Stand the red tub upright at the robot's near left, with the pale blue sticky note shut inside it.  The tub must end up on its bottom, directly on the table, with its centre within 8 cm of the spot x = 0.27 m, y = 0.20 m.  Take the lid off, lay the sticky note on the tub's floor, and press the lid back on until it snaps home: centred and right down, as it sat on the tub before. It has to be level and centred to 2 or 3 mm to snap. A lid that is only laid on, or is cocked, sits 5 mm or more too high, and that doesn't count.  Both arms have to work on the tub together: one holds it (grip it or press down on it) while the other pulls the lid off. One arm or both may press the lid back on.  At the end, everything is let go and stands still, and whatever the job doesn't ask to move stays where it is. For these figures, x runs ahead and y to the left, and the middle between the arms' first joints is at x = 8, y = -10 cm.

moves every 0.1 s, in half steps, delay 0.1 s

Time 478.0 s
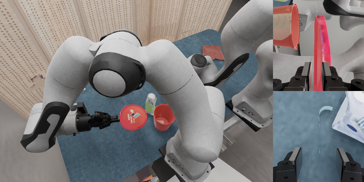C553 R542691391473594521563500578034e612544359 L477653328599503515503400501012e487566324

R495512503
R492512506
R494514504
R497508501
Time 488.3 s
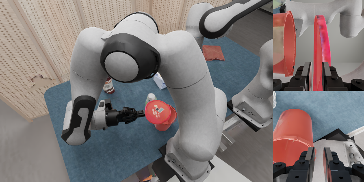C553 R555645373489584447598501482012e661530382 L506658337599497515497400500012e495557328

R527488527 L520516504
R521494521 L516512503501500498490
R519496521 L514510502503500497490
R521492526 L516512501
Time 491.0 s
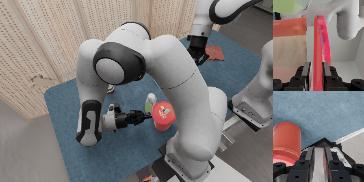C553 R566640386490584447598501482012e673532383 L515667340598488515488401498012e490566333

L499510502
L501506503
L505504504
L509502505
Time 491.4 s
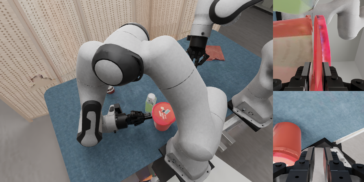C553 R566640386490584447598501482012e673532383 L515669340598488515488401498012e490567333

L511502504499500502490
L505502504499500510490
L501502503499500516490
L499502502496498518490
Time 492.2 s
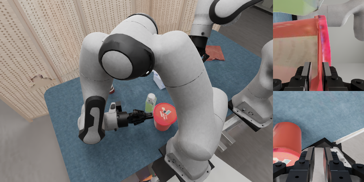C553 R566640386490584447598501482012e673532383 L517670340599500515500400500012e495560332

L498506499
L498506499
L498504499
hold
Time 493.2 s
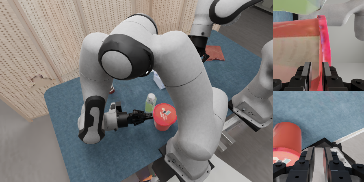C553 R566640386490584447598501482012e673532383 L516670340599501515501400500012e495559332

L485490500498500525522
L482472496494500532513
L492442498493500536500
L506428496493500534500
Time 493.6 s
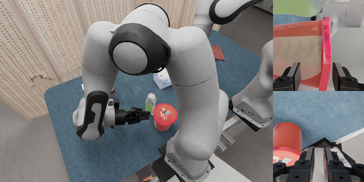C553 R566640386490584447598501482012e673532383 L512668340597520515520402502035e504550327

L532428498493500534500
L549436503493500536500
L570464505494500532500
L575486507495500528500
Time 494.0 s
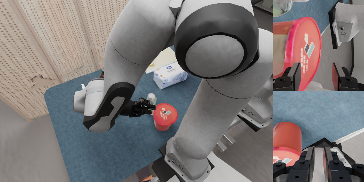C553 R566640386490584447598501482012e673532383 L518655341588545514544411506034e531534311

L570502505495500522500
L565510508495502522500
L557512506496500520500
L551518504495500515500
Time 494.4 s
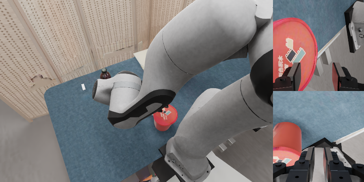C553 R566640386490584447598501482012e673532383 L531656343579560513559420508034e553531296

L543514503496500511500
L530508503498500508500
L518510504
L508516501
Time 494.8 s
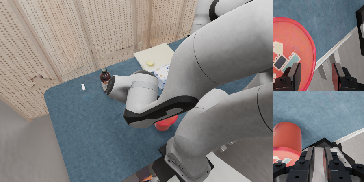C553 R566640386490584447598501482012e673532383 L538659343574567512566425510034e563533289

L503518499
L503508499
L502504501
L504508501
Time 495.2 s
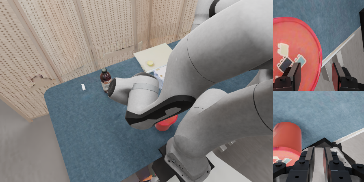C553 R566640386490584447598501482012e673532383 L538662343573567512566426510034e561532291

L504508499
L504512499
L504514499
L504512499
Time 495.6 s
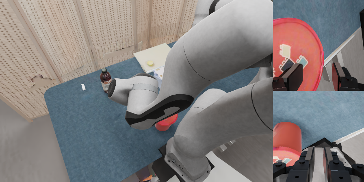C553 R566640386490584447598501482012e673532383 L538663344574566512566425510034e559532292

L505512497
L505512497
L505512497
L505512497
L505512497
L505512497
L505512497
L497488497
L489464494
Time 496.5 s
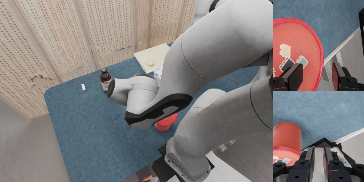C553 R566640386490584447598501482012e673532383 L538663344574566512565425510034e559532292

L463434490
L444416486
L461450490
L494484494
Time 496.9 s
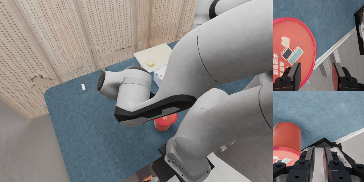C553 R566640386490584447598501482012e673532383 L529651343573567513566426510034e564533288

L513508498
L504502499
L503494499
L505496497
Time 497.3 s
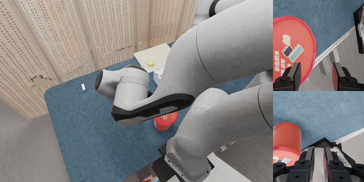C553 R566640386490584447598501482012e673532383 L529651342574567512566425510034e564533289

hold
hold
hold
hold
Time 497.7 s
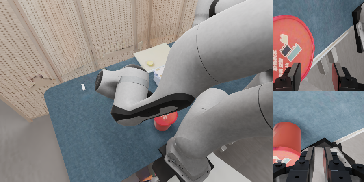C553 R566640386490584447598501482012e673532383 L530651342574566512566425510034e564533289

hold
hold
hold
hold
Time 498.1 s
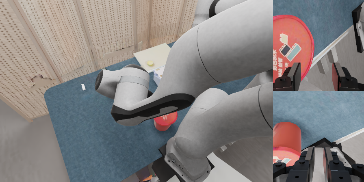C553 R566640386490584447598501482012e673532383 L530651342574566512566425510034e564533288

hold
hold
hold
hold
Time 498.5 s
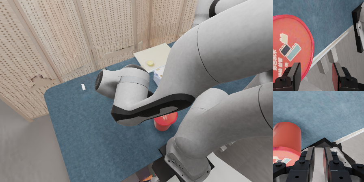C553 R566640386490584447598501482012e673532383 L530651342574566512566425510034e564533288

hold
hold
hold
hold
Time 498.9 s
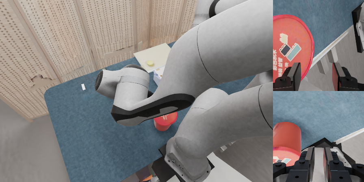C553 R566640386490584447598501482012e673532383 L530651342574566512566425510034e564533288

done
